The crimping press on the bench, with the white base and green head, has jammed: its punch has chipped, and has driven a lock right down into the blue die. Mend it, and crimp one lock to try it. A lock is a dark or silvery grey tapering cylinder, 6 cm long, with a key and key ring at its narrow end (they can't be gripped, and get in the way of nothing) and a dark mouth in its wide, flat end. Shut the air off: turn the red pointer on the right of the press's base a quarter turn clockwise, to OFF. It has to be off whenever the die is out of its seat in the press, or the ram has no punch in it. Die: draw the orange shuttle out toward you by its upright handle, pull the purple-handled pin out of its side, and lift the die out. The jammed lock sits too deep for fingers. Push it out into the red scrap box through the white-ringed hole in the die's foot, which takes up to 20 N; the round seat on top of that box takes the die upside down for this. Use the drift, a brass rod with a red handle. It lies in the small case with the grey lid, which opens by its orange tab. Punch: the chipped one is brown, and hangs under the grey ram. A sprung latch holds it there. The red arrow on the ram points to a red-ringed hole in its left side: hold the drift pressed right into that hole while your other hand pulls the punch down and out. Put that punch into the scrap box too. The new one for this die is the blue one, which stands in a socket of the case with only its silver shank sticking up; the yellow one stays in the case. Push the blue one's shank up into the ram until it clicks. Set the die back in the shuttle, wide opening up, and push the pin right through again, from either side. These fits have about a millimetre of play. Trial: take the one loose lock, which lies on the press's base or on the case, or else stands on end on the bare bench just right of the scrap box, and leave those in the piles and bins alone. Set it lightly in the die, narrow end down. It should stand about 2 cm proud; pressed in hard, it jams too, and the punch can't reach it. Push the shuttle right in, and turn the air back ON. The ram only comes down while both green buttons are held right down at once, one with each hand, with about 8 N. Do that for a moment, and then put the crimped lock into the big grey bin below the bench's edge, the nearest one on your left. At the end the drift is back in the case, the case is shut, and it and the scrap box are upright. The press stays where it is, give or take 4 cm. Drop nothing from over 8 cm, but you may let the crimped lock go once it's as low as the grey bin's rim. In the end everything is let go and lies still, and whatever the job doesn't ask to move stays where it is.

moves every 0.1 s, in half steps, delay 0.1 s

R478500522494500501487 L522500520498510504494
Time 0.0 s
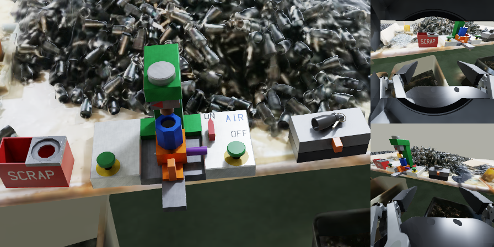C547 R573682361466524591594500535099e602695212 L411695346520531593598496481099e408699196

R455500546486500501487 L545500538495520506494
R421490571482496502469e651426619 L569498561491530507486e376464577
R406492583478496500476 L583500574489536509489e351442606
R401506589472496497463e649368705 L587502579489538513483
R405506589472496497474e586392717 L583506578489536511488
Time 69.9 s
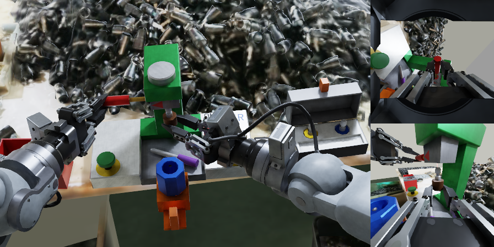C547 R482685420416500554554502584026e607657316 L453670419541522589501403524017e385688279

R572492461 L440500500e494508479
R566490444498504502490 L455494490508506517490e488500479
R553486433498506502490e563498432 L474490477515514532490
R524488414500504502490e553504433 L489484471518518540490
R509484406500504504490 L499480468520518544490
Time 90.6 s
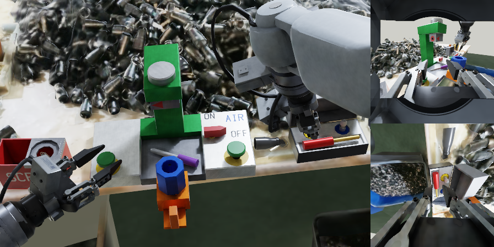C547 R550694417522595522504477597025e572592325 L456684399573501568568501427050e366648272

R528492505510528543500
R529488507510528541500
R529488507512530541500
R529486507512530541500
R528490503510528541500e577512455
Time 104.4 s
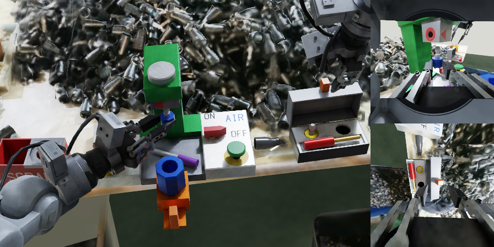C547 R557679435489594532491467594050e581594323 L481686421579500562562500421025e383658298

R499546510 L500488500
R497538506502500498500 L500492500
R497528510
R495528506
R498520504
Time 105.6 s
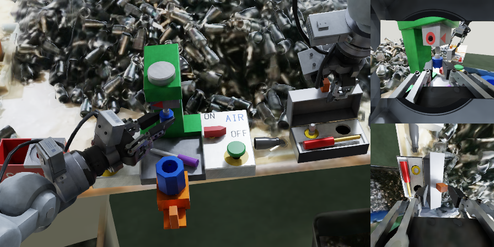C547 R557690437489593534491465593050e584596323 L481684421579501561561501421025e382657298

R506496454510500503500 L500488500
R505498452516498506500 L498488502
R502508442518496506500 L498488502
R501514444520496506500 L500486502
R498520442520496506500e582504440 L500482502
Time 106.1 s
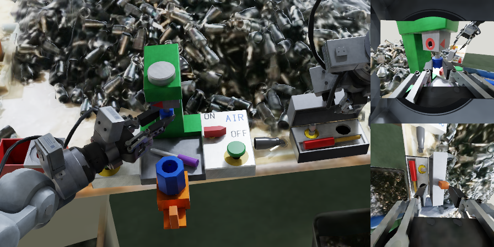C547 R559688428485586549492449586050e598591312 L481682421579501561561502421025e382656298

R497524443522496506500e582518442 L500478500
R491526447523494508500 L500478500
R493526449523494508500 L502476500
R497534451521496508500 L502468502
R496538455522496506500 L502462502
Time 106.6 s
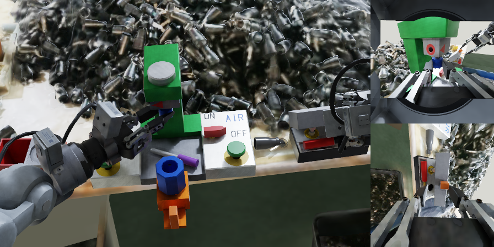C547 R560693418479571567493430571050e616596299 L481679421579502561561501421025e381654298

R496540459522496506500 L502468502
R498546462522496506500 L500472502
R499544470516496506500 L500472502504498496490
R498542474512498503500 L502472502504498496490
R497530486512498503500e518538496 L502472502506500497490
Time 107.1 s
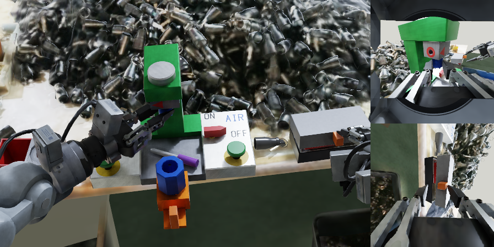C547 R560700412474555579494417556050e624605294 L481679421578503562562501421025e381654297

R497532486508498503500e516536496 L502472502506500497490
R499516492 L500480502504500496490
R501512492 L502490502504500496490
R501510492 L502498502504500496490
R501510492 L500506502e504520498
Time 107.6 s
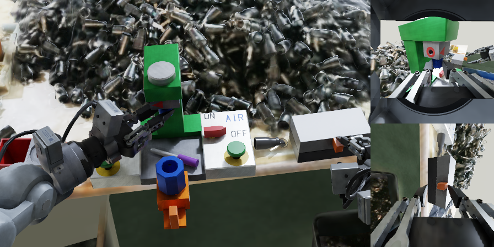C547 R560703412473551582495415552051e626610293 L481679421579501562562501421025e381654297

R501510492 L500506500e504518498
R501510492
R501510492 L500504500
R499510492 L500504500
R501510494 L500504500
R501508494
R501508494
R501508494
R500508496
R500508496
R500510496
R500508496
R500508496
R500508496
R500508496
R500480496 L500494500
R500450498 L500488500
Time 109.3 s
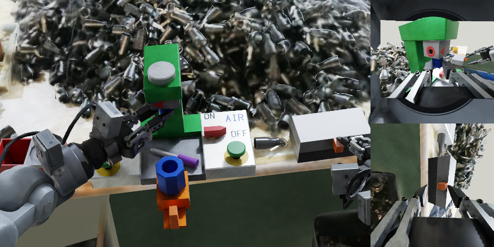C547 R560703410473553580494416553052e627609292 L481679421579500562562502422025e381656297

R474432496489504509500 L500482500
R448428495480508518500 L500474500
R415438486471508525491e489484509 L502468502
R401450481465510529491e482488522 L502462502
R395458480463510531489 L500460502
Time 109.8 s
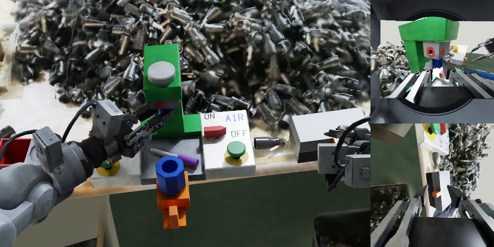C547 R546693404468567567512433573044e624605292 L481679421578503562562501422025e381655297

R399460484461512530493 L500454502504502496490
R400472496461512528493 L502456502506502497490
R397482508465512527495 L502456502508500497490
R405500523470512523495 L502456502508500497490
R411510532472510521500 L502456502507500495490
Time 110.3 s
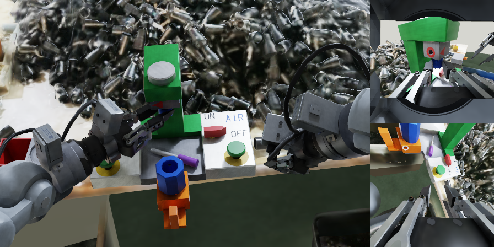C547 R519690400455578543533470589034e613602306 L481679420578504562562500421025e381655297

R414516538474510520500 L502456502507500495490
R416518542476510518500 L502456502509500495490
R426516539480508516500 L502456502509502495490
R436514536483508514500 L502456502506502497490
R455506530489508511500 L500456502506500497490
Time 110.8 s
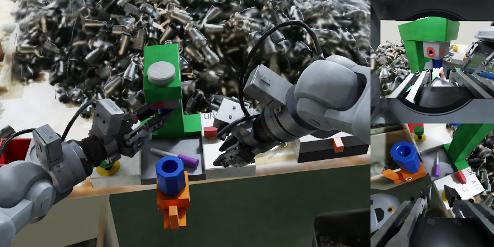C547 R501696405446579529541495591033e600606320 L481679420579504562562500421025e381655297

R467502525493506507500 L502456502509500495490
R484496517e477492510 L502456502509500495490
R493492511e486486503 L502456502509500495490
R503490512 L502456502507502495490
R499490510 L502456502507502495490
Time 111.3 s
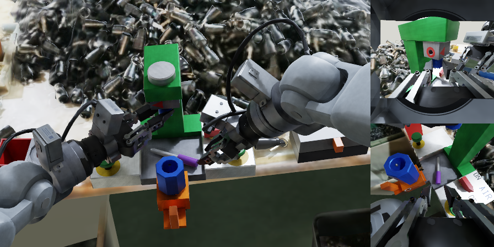C547 R495698407443578525543502590033e594607324 L481679420578504562562500421025e381655297

R497490510 L500456502508500497490
R497490510 L500456502508500497490
R497490510 L502456502507500495490
R499490510 L502456502507502495490
R497490508 L502456502507502495490
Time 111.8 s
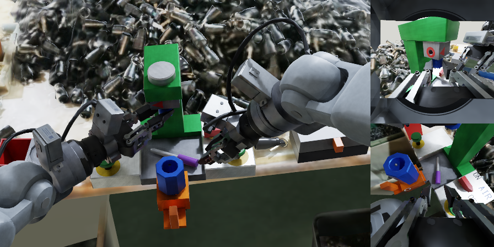C547 R495698407443578525543502590033e594607324 L481679420578504562562500421025e381655297

R497492506 L502456502508500497490
R497494506 L500456502508500497490
R497494506 L502456502509500495490
R497494506 L502456502507502495490
R497494506 L502456502507502495490
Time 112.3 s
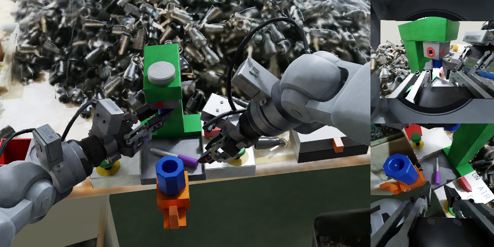C547 R495698408443578526543502590033e594607324 L481679420578504562562500421025e381655297

R497494506 L502456502509500495490
R497494506 L502456502508500497490
R500494504 L502456502506500497490
R500494504 L502456502507500495490
R500496502 L502456502509502495490
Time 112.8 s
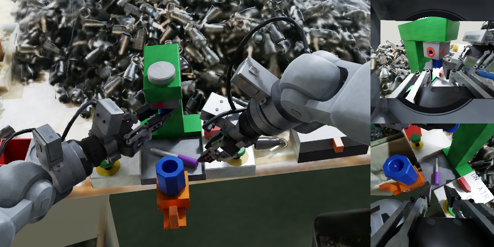C547 R495697408443578526543501590033e594607324 L481679420578505562562500422025e381655297

L502456502509502495490
L502456502509500495490
L500464502504500496490
L500468500
L500468502
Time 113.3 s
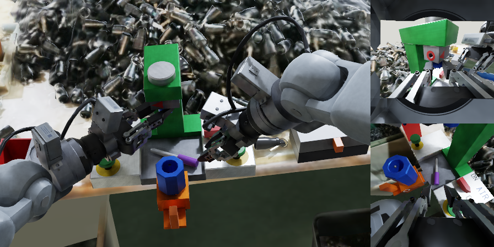C547 R495697408443578526544501590033e593607324 L481677421579503562562501421025e381655297

L500468502506500497490
L500468502506500497490
L500468502506500497490
L500468502504500496490
L500468502
L500468502506500497490
L500468502506500497490
L500468502504500496490
R483522506 L500476502
R465544513 L500484502506500497490
R465550509 L500492502506500497490
R477538510 L500500502
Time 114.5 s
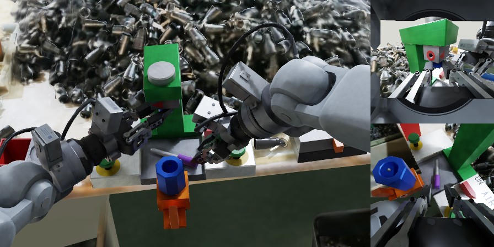C547 R490703410443578526543501590033e590609327 L481677421579501562562501421025e381655297

R485528513 L500508500
R485526509e473502513 L500512500
R491518505e479496508 L500512500
R502510502 L500512500
R506502505 L500512500
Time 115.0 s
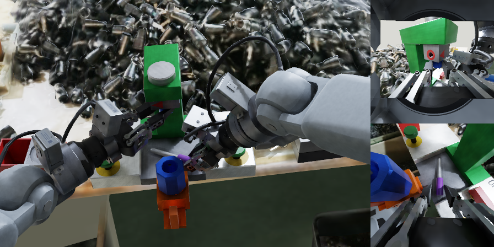C547 R487707411443578526543501590033e585611330 L481677421579498562562502422025e381656297

L500510500
L500510500
L498510500
L498510500
L500510500
L500510500
L498510500
L498510500
L500510500
L500510500
L500510500
L498510500
L498510500
L500510500
R500500500500500500467 L500510500498500502522
